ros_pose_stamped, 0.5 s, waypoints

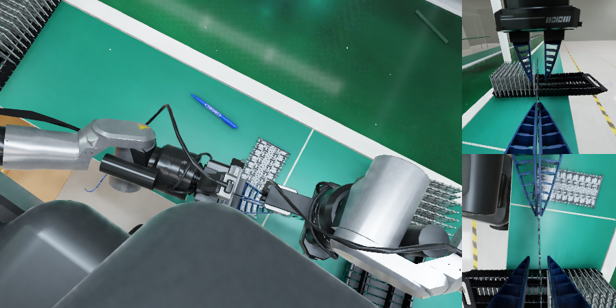R 250 -95 152, -3 8 -100, 96 26 0, 24. L 232 -21 135, 27 -96 -8, -96 -27 -1, 2. Camera 134 5 880, 18 13 -98, 57 -82 0
right_pose: {position: {x: 0.2502, y: -0.0951, z: 0.1518}, orientation: {x: -0.606, y: -0.794, z: -0.024, w: 0.035}}
right_gripper: {position: 0.0244}
left_pose: {position: {x: 0.2317, y: -0.0211, z: 0.1348}, orientation: {x: 0.582, y: -0.448, z: 0.543, w: 0.407}}
left_gripper: {position: 0.0023}

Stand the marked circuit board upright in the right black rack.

right_pose: {position: {x: 0.2513, y: -0.0949, z: 0.1518}, orientation: {x: -0.606, y: -0.795, z: -0.024, w: 0.035}}
right_gripper: {position: 0.0191}
left_pose: {position: {x: 0.2319, y: -0.0199, z: 0.1322}, orientation: {x: 0.586, y: -0.448, z: 0.537, w: 0.409}}
left_gripper: {position: 0.0000}
